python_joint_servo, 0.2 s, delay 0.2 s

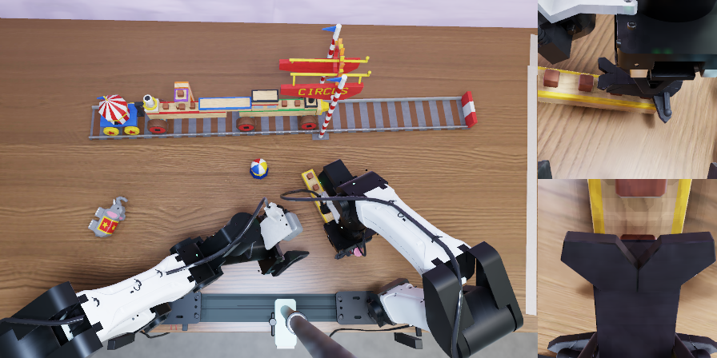R joints 25 86 42 -61 0 1, 141 -180 51, -23 -10 -97, 42 -91 0, 23. L joints -57 72 19 20 20 -9, 138 -56 120, 17 -85 -50, -89 -35 30, 69. Camera 40 21 912, 28 -2 -96, 0 -100 2
right.servo_j([0.439, 1.497, 0.737, -1.071, -0.007, 0.020])
right.gripper.move(0.023)
left.servo_j([-0.995, 1.257, 0.340, 0.346, 0.350, -0.150])
left.gripper.move(0.069)

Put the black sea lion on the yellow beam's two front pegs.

right.servo_j([0.439, 1.511, 0.735, -1.054, -0.001, 0.017])
right.gripper.move(0.012)
left.servo_j([-0.995, 1.257, 0.340, 0.343, 0.350, -0.150])
left.gripper.move(0.070)
